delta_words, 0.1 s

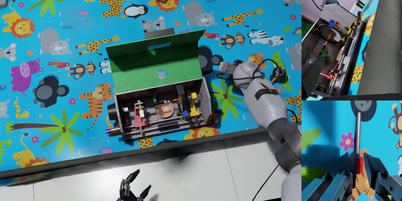R 371 1342 667, 11 84 53, 28 -54 79, 17. L -21 1302 179, 63 11 77, 41 79 -45, 100. Camera 1605, 0 93 36, 100 0 0

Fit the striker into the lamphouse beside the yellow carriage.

R right 2 down 10 away 6 cw 1 close 1 L tipaway 0 open 1
